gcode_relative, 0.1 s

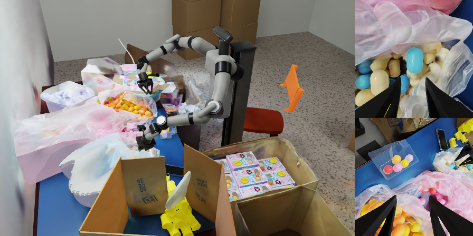R 390 -220 249, -10 68 -73, 67 59 46, 47. L 544 150 103, 19 -32 -93, -98 -8 -18, 36. Camera 856 1552 1296, -29 -77 -56, -94 35 0

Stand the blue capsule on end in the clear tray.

T1 G91 G1 X0.0 Y0.0 Z0.0 A0.0 B0.0 C0.0 S47.6
T2 G91 G1 X0.7 Y-1.7 Z-4.6 A0.0 B0.0 C-0.2 S45.9
